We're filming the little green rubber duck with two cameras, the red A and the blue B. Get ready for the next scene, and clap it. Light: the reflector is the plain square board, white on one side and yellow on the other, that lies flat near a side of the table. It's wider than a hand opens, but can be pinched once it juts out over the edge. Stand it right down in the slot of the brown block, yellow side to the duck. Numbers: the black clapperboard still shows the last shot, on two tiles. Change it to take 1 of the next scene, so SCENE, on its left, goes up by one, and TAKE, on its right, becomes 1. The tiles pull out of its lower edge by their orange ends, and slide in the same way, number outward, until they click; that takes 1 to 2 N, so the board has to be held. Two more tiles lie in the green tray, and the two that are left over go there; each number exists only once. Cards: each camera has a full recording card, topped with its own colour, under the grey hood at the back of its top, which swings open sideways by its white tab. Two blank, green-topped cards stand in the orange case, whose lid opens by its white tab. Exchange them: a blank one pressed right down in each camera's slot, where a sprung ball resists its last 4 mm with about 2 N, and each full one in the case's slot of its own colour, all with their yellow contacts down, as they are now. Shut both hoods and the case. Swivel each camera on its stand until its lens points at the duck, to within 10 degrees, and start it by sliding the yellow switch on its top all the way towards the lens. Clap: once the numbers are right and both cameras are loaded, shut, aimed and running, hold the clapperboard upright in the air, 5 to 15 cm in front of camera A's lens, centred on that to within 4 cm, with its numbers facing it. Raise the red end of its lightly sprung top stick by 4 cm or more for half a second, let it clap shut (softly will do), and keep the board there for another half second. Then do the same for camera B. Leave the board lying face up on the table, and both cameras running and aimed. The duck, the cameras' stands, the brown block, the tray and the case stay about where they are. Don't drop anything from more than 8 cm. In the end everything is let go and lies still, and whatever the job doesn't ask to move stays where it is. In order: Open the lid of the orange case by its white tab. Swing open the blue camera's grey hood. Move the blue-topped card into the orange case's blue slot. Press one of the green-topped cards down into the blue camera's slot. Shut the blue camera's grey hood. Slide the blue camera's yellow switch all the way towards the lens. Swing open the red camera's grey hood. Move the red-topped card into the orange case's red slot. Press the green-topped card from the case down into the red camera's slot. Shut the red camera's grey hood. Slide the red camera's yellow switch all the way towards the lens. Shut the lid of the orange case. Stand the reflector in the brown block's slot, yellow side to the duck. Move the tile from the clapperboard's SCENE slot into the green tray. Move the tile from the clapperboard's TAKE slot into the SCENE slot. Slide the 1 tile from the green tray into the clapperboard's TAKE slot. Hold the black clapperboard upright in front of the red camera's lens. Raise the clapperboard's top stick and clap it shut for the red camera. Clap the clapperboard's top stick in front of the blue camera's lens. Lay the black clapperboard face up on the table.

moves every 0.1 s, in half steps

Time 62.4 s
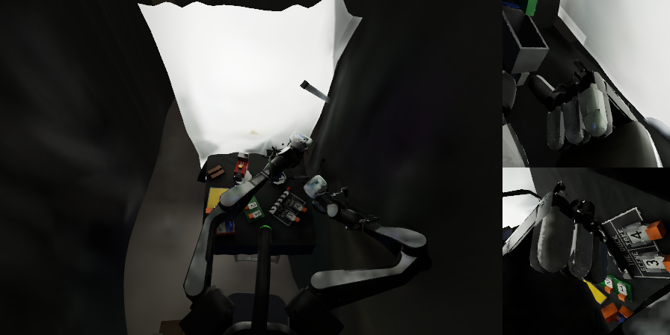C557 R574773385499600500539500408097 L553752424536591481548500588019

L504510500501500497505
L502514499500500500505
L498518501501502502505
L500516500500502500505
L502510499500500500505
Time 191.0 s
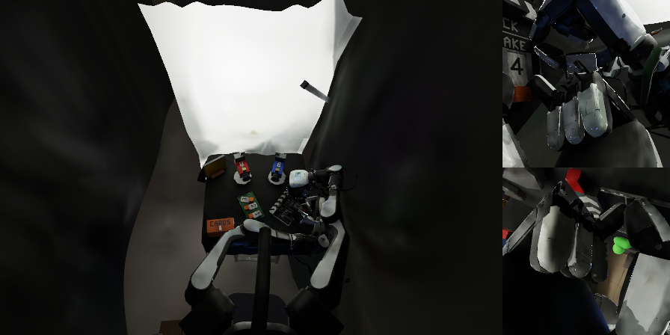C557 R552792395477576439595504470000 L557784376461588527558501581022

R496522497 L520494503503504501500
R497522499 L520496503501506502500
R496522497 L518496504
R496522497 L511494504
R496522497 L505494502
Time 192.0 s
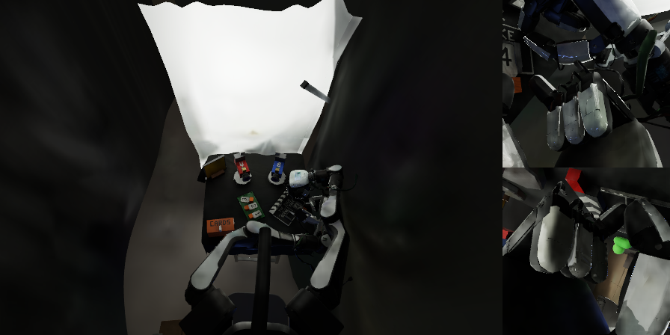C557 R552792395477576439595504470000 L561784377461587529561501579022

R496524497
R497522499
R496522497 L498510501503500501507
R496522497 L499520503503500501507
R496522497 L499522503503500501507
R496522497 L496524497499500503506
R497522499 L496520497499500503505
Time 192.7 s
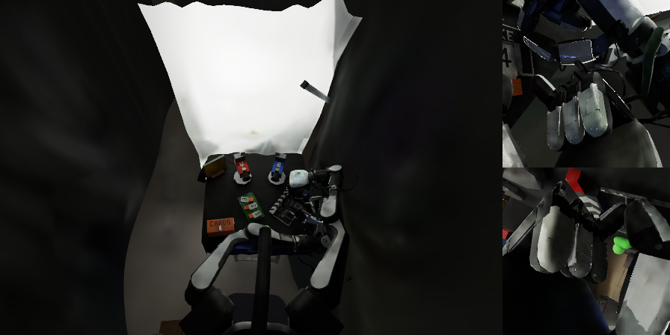C557 R552792395477576439595504470000 L561786378460586531561499579025

R497524499 L499518498500500500505
R496524497 L500520500500502500505
R497522499 L499522498500502500505
R496522497 L496518497
R496522497 L497510499
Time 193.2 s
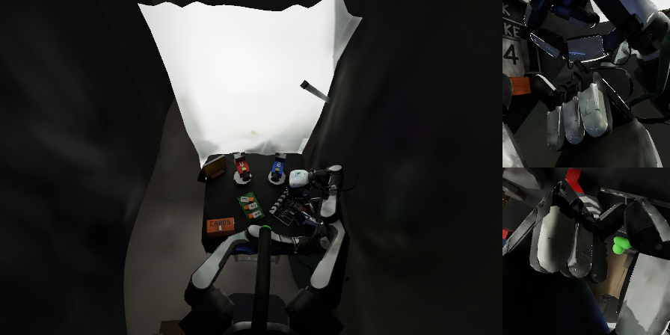C557 R552792395477576439595504470000 L561789378461586532561499579025

R497522499 L499504498
R497522499
R496522497
R496524497
R497524499
R497522499
R495522498
R496522497
R496522497
R497522499
R497522499 L500502500500500500473
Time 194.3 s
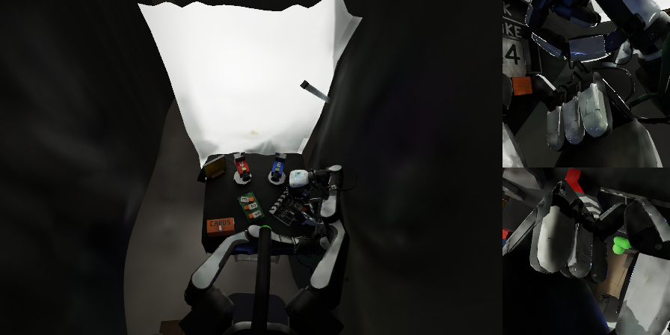C557 R552792395477576439595504470000 L561790378461586532562499579022

R496524497 L500500500500500500473
R496522497 L500500500500500500483
R497522499 L500500500500500500485
R497522499 L501500502500500500485
R496522497 L499500503500500500485
R496522497
R497522499
R496522497
R496522497
R496522497
R496522497
R496522497
R497522499
R496524497 L508500494
R496522497 L514500488
R496522497 L529500478
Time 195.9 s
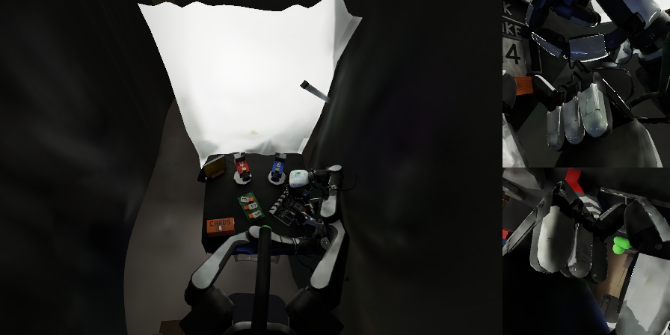C557 R552792395477576439595504470000 L561790378460586532561499579019

R496522497 L542500468
R496522497 L545500452
R497524499 L539500444
R496522497 L509498446
R496522497 L482498455
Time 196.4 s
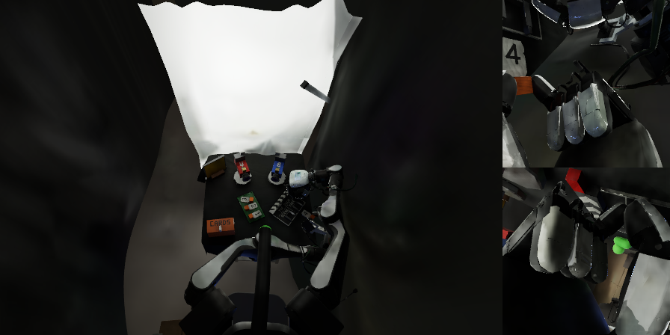C557 R552792395477576439595504470000 L569789368462587532563498578019

R497522499 L467502465
R496522497 L471500483
R496522497 L476498488
R495522498 L480496488
R497522499 L482496487
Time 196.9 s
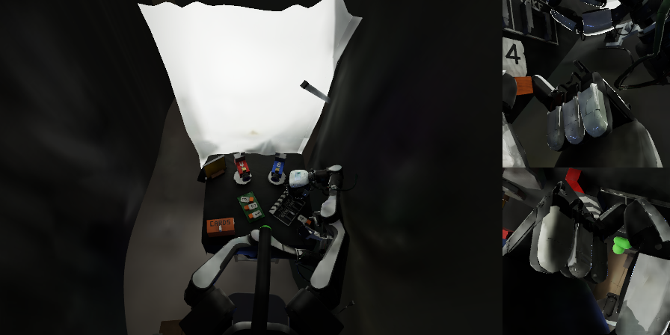C557 R552792395477576439595504470000 L564790362462587531562499578019

R497522499 L483500488
R497522499 L484498490
R496522497 L484498490
R496522497 L484498490
R496522497 L487498493
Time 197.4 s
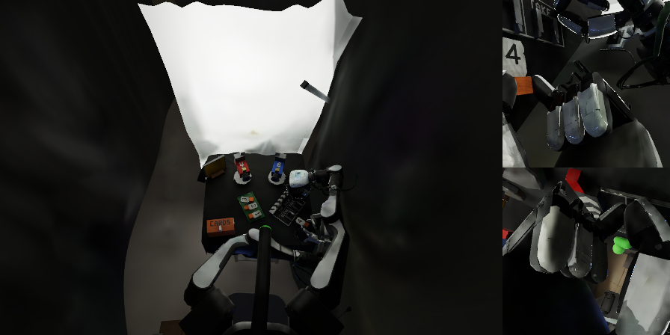C557 R552792395477576439595504470000 L561790359462587531562499578019

R497522499 L492500497
R496522497 L494498501
R496522497 L495498503
R495522498 L495498503
R496522497 L496498502
R497522499
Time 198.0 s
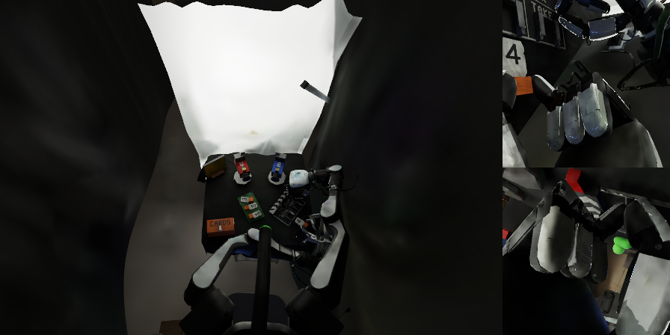C557 R552792395477576439595504470000 L560789359462587531562499579019

R496522500
R496522497
R496522497 L495500503
R497522499 L489500505
R497522499 L488500506
R496522497 L486504507
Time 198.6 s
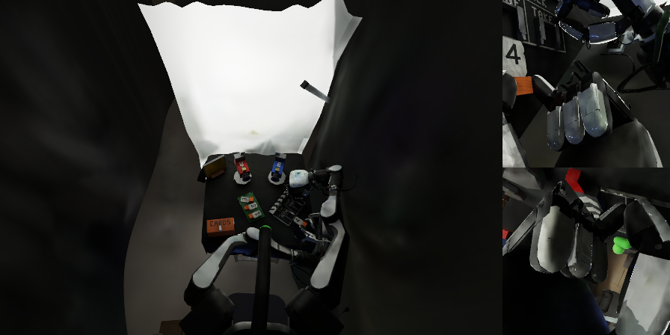C557 R552792395477576439595504470000 L559789360462587532562499579019

R496524497 L488506508
R496522497 L488508508
R496522497 L488508508
R495522498 L488506508
R497522499 L488502508
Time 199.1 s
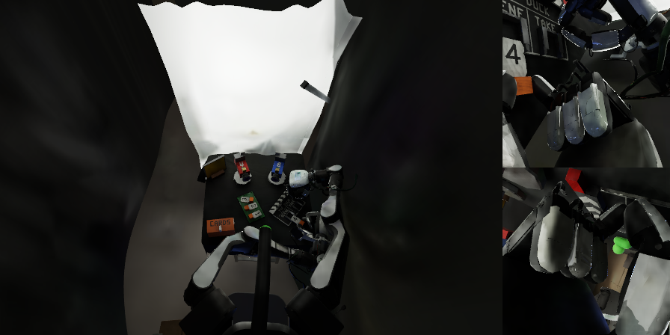C557 R552792395477576439595504470000 L556790362461586532562499579019

R497522499 L490502507
R497522499 L488502508
R496522497 L488502508
R496522497 L490502507
R496522497 L488502508
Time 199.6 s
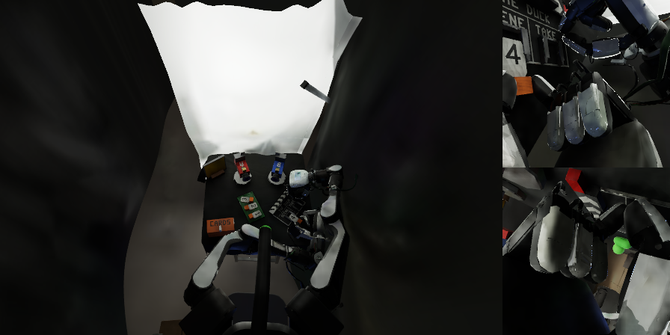C557 R552792395477576439595504470000 L554790363461586532561499579019

R496522497 L488502508
R496522497 L490502507
R496522497 L487502509
R495524498 L484502513
R497522499 L488502511
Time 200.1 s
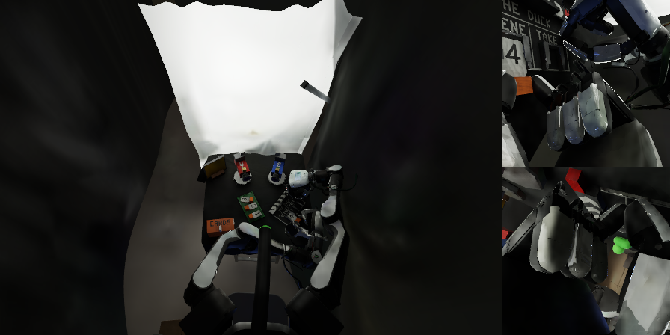C557 R552792395477576439595504470000 L552790365461587532562499579019

R496522497 L488502511
R496522497 L487502509
R497522499 L487502509
R496522497 L488502508
R496522497 L490502507
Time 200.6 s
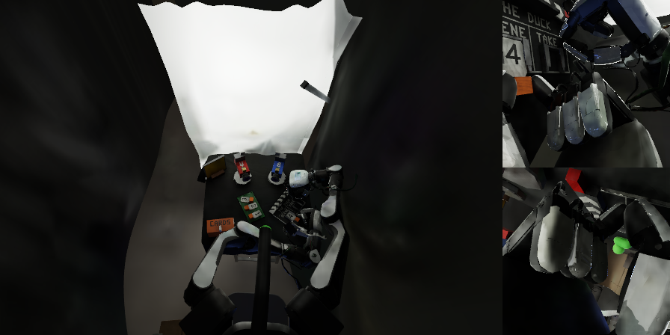C557 R552792395477576439595504470000 L551790365463587532563499578019

R496522497 L490502507
R496522497 L490502507
R496522497 L492502506
R496522497 L492502506
R496522497 L494502505
R496522497 L494502505
R496522497 L495502503
R496522497 L495500503
R496522497 L496500505
R496522497 L497500504
R496522497
R496522497
R496522497
R498522496 L498498501501498502516
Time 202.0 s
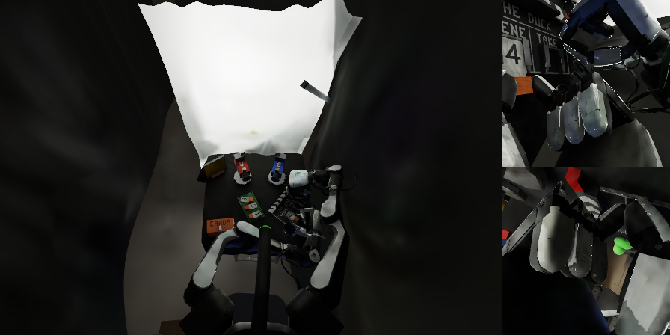C557 R551792396477576439595504469000 L551790366462587532563498578019

R498522496 L498498501501498502516
R498522496 L498498501500498500513
R496522497 L504500498499500498508
R497522495499498494500 L512500489497504499507
R497522495 L511500490497504499506
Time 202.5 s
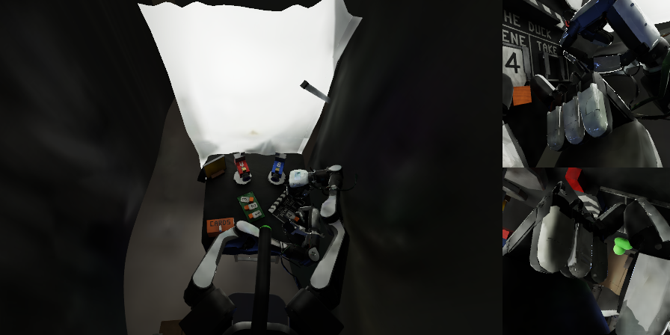C557 R551792396477576440595504469000 L549790368461586532561498579024

R497522495499498494500 L509502491497502499505
R498522496499498494500 L505472493497506499505
R497522495 L504442494496510497505
R497522495 L496446497494524496505
R498522496499498494500 L490462503491534496500
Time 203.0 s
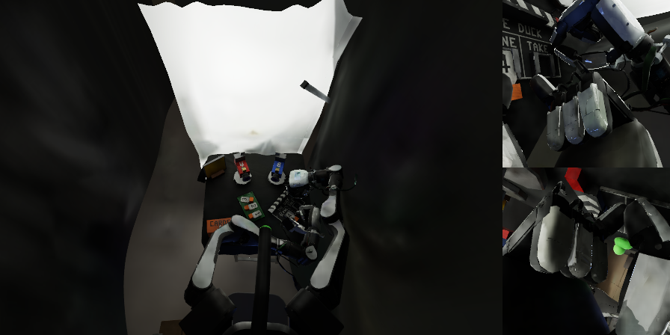C557 R551792396477576439595504469000 L549783366463587532566501575025

R498522496499498494500 L480482505490540498500
R498522496 L470490506489540501500
R498522496499498494500 L470488506492542502500
R498522496499498494500 L469486505493542504500
R498522496499498494500 L466486504494542505500
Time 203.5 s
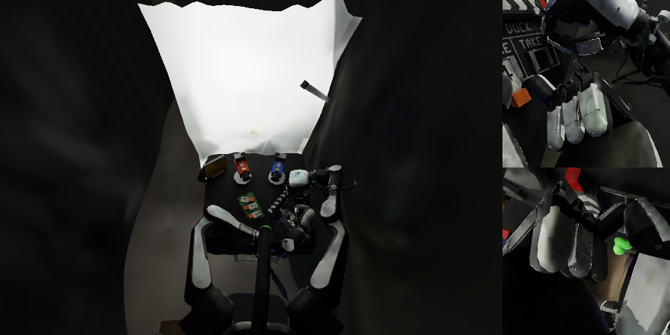C557 R551792396477576439595504469000 L543779367474589537589507544025

R498522496499498494500 L464486505494544505500
R498522496499498494500 L461484507496542505500
R498522496499498494500 L458484506498542505500
R498522496499498494500 L455484505499542507500
R498522496 L454486506499542507500
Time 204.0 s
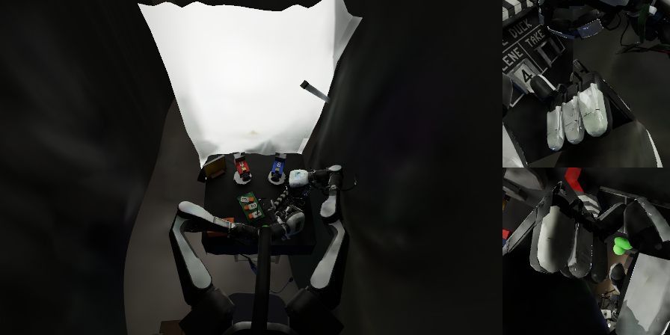C557 R551792396477576439595504469000 L534777367483589542598515509025

R498522496499498494500 L449490506498542505500
R498522496499498494500 L447490507498542505500
R498522496499498494500 L445490508501542506500
R498522496499498494500 L445492508498542505500
R498522496499498494500 L445494508497542504500
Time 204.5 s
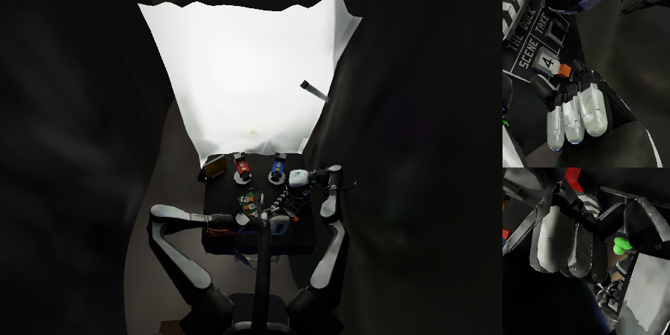C557 R551792396477576439595504469000 L523776366494590544594519473025

R498522496499498494500 L443498507495540503500
R498522496 L439502508494540501500
R498522496499498494500 L442504509493542499500
R498522496499498494500 L443510507490540498500
R498522496499498494500 L445514506489540496500
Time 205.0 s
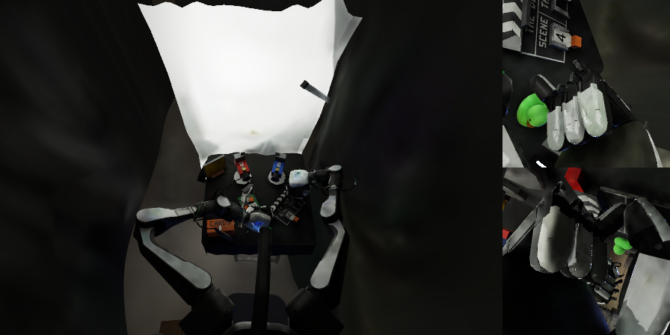C557 R551792396477576439595504469000 L511777368507592539581517445025

R498522496 L466508504492524497500
R498522496499498494500 L470512502490520498500
R498522496 L472512498491524496500
R498522496499498494500 L473514496488526495500
R498522496 L484510499492516497500
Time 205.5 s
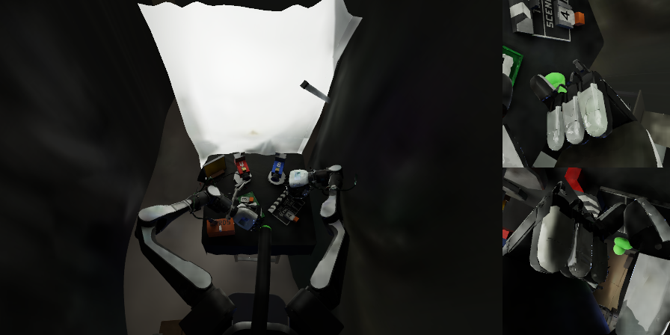C557 R551792396477576439595504469000 L502780370518594529569510428025

R498522496499498494500 L489508496494514496500
R498522496499498494500 L491508496494514496500
R498522496499498494500 L488510495492514497500
R498522496 L487508497494514496500
R498522496499498494500 L488508495494514496500
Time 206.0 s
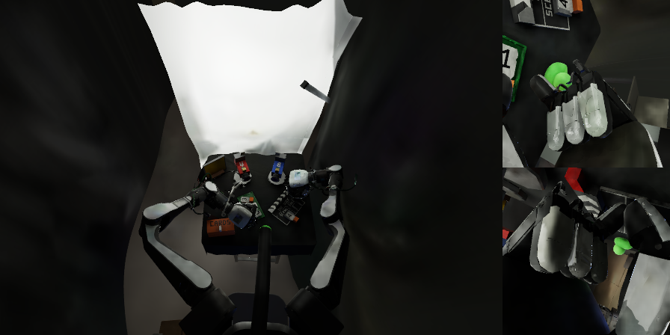C557 R551792396477576439595504469000 L499781370523595523561504421025

R498522496 L488508495492514497500
R498522496499498494500 L494508496495510498500
R498522496 L500504496497506499500
R498522496 L504504494
R498522496 L504502494
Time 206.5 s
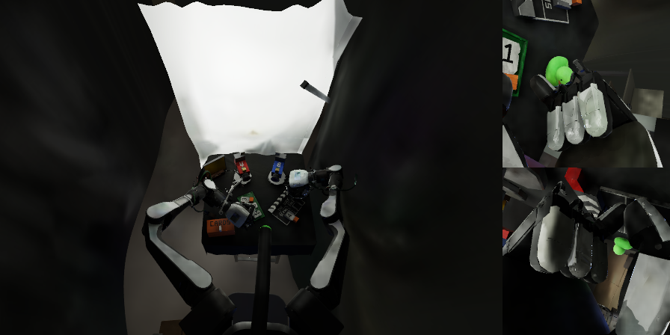C557 R551792396477576439595504469000 L497782370525595519558501419026

R498522496 L502502495
R498522496 L502502495
R498522496 L503502496
R498522496
R498522496
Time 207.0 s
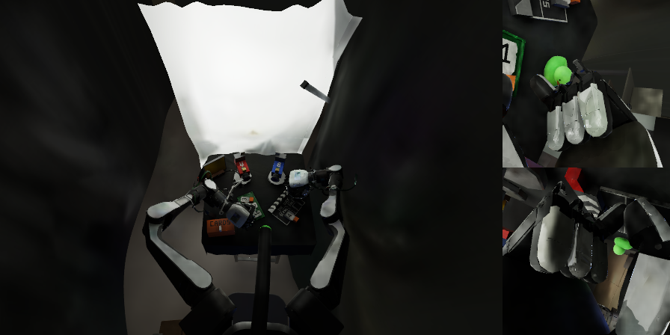C557 R551792396477576439595504469000 L498782369526595518557500418026

R498522496499498494500
R498522496499498494500
R498522496499498494500 L498512501
R498522496499498494500 L498524501
R498522496 L500522500
R498522496499498494500 L502520499
R498522496499498494500 L503516501
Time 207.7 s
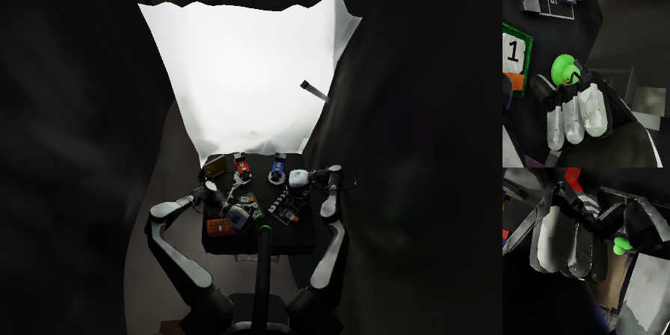C557 R551792396477576439595504469000 L497786369526595518557501418026

R498522496 L500518500
R498522496499498494500 L500516500
R498522496 L500516500
R498522496499498494500 L503516501
R498522496 L503514501
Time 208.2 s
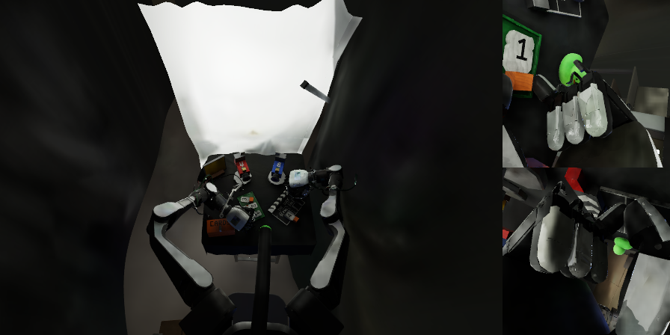C557 R551792396477576439595504469000 L497790369525595518557501418026

R498522496 L503506501
R498522496
R498522496
R498522496
R498522496499498494500
R498522496
R498522496499498494500
R498522496
R498522496499498494500 L500500500500500500473
R498522496 L500500500500500500473
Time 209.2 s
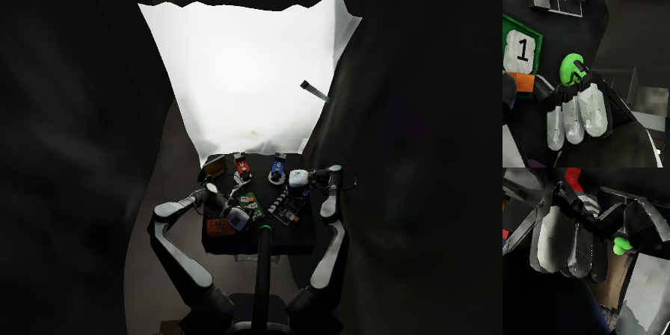C557 R551792396477576439595504469000 L497790369526595518557500418020

R498522496 L500500500500500500485
R498522496 L500500500500500500485
R498522496499498494500 L500500500500500500485
R498522496499498494500
R498522496
R498522496499498494500
R498522496
R498522496
R498522496499498494500
R498522496
R498522496499498494500
R498522496 L503472501501496502490
R498522496499498494500 L503442501504492503490
R498522496499498494500 L526434503511480504490
R498522496499498494500 L547442503515468503490
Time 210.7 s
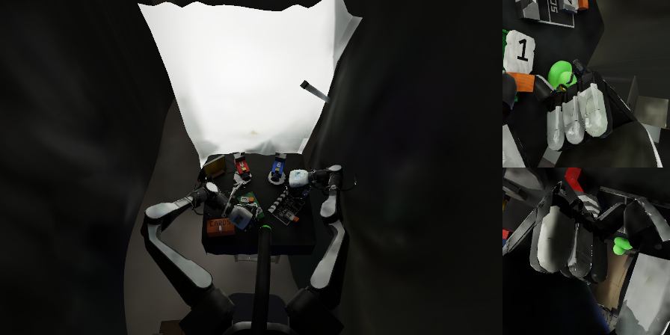C557 R551792396477576439595504469000 L500783369520595523565505424020

R498522496499498494500 L564466501512462505490
R498522496499498494500 L575480498507462505490
R498522496499498494500 L556490501506474504490
R498522496499498494500 L560492499504476503490
R498522496 L569496499499468503490
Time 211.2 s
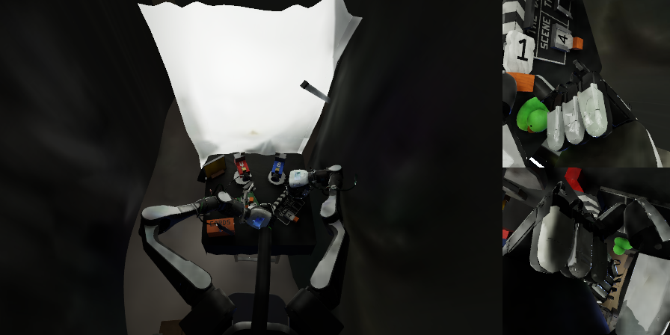C557 R551792396477576439595504469000 L514780370507595531583511446020

R498522496499498494500 L560496499502476499490
R498522496 L565494492501476497490
R498522496 L570498496497468499490
R498522496 L555496499500476500490
R498522496 L563494492499478498490
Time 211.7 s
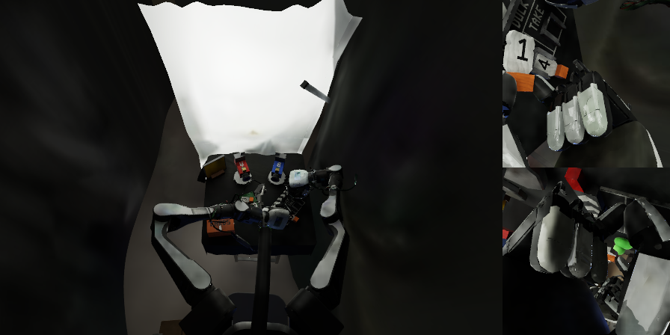C557 R551792396477576439595504469000 L527779370501595531593511465019

R498522496 L569496494496468497490
R498522496499498494500 L580494499498460496490
R498522496 L586494492495462496490
R498522496499498494500 L584496489495462494490
R498522496 L580496491495460494490
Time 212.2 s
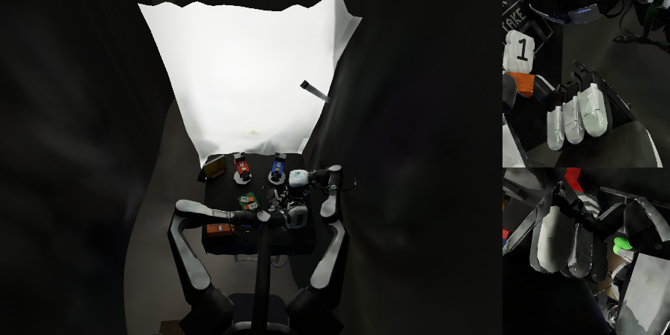C557 R551792396477576439595504469000 L544780370493597524600507499019

R498522496 L574494500500460496490
R498522496499498494500 L573494499499460494490
R498522496499498494500 L569496494499460494490
R498522496 L566500493499460494490
R498522496499498494500 L563502495500460496490
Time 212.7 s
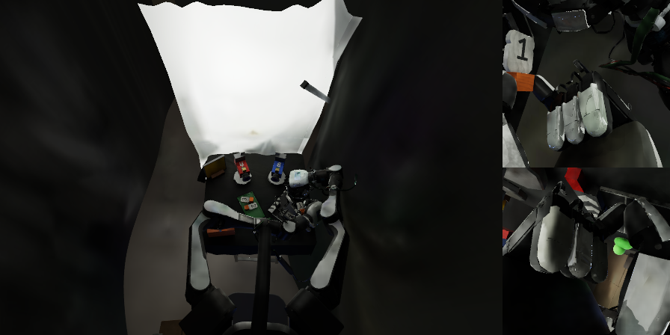C557 R551792396477576439595504469000 L558780371489597520594503535019

R498522496 L558502495503460496490
R498522496499498494500 L549508495504460498490
R498522496 L544514493503460501490
R498522496 L532520493504460503490
R498522496499498494500 L523524493504460503490
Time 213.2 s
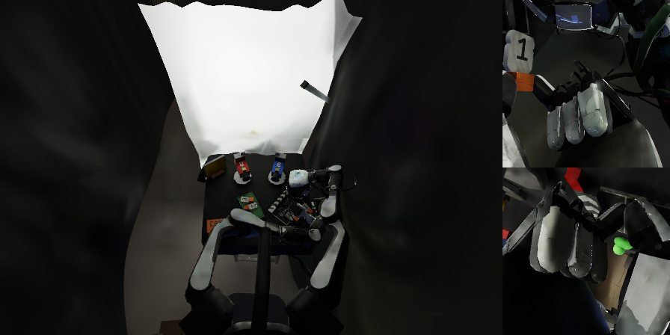C557 R551792396477576439595504469000 L566783371484597517578502562019

R498522496499498494500 L514514493504474503490
R498522496 L510516493505474504490
R498522496499498494500 L506516495505470504490
R498522496 L504514495505476504490
R498522496499498494500 L506512495504486503490
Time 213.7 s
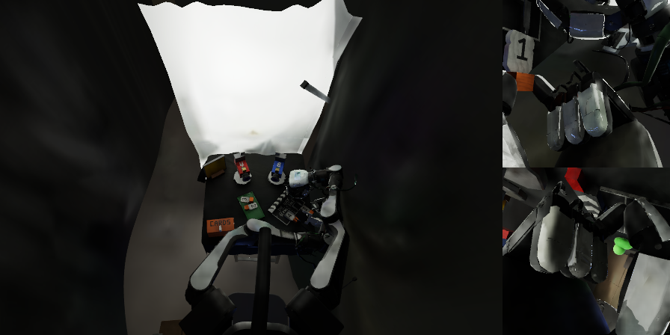C557 R551792396477576439595504469000 L568786371477596516560501580019

R498522496 L504514495502488504490
R498522496499498494500 L500516500502488504490
R498522496 L500516500504488503490
R498522496 L501512497503492501490
R498522496499498494500 L501506497
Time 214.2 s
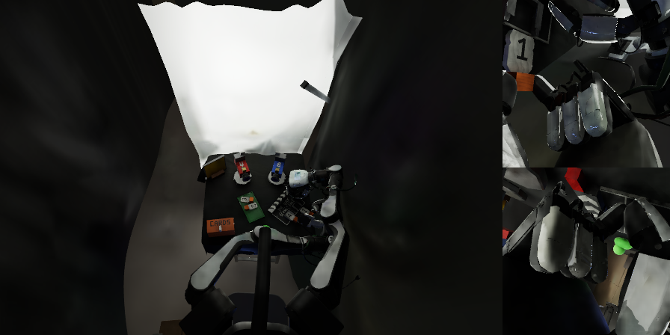C557 R551792396477576439595504469000 L568790371474595515553501585019

R498522496499498494500
R498522496
R498522496499498494500
R498522496
R498522496499498494500
R498522496
R498522496
R498522496 L495500503
R498522496499498494500 L490502507
R498522496 L490502507
R498522496499498494500 L489506510
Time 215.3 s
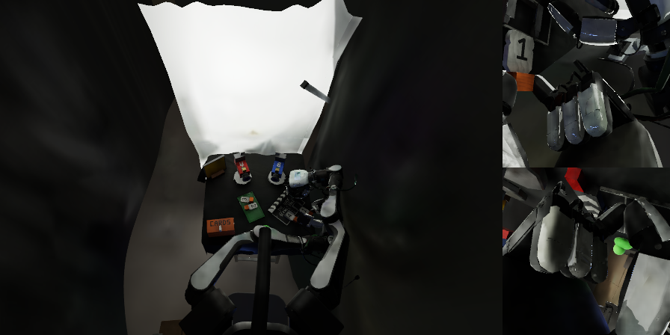C557 R551792396477576439595504469000 L568790372474595516553500585019

R498522496 L488508508
R498522496 L488508508
R498522496 L485506510
R498522496499498494500 L487504509
R498522496499498494500 L487504509
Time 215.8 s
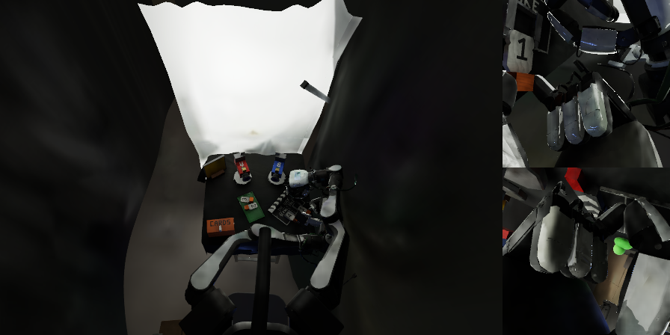C557 R551792396477576439595504469000 L566790373474595516553500585019

R498522496 L487504509
R498522496 L485504510
R498522496499498494500 L482504514
R498522496 L480504514
R498522496 L479504515
